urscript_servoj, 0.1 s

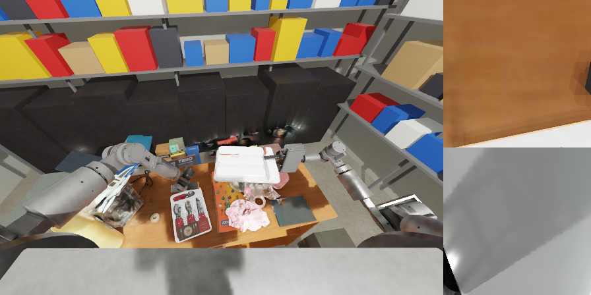R joints 123 -52 -106 -78 -59 -76 -159, 526 -206 416, -9 100 0, -7 0 -100, 37. L joints 13 88 78 -63 116 -29 52, 600 258 26, 47 6 -88, 14 -99 0, 96. Torso joints 510. Base. Camera 58 2 1006, 69 2 -72, 0 -100 -2
servoj([2.1430, -0.8998, -1.8446, -1.3591, -1.0344, -1.3204, -2.7781]) # right
rq_move(157) # right
servoj([0.2241, 1.5280, 1.3543, -1.0915, 2.0284, -0.5076, 0.9015]) # left
rq_move(0) # left
set_torso([0.510])
set_base([0.000, 0.000, 0.0000])

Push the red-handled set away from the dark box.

rq_move(201) # right
servoj([0.2239, 1.5430, 1.3534, -1.1120, 2.0533, -0.5279, 0.8606]) # left
rq_move(1) # left
set_base([0.000, 0.000, -0.0004])
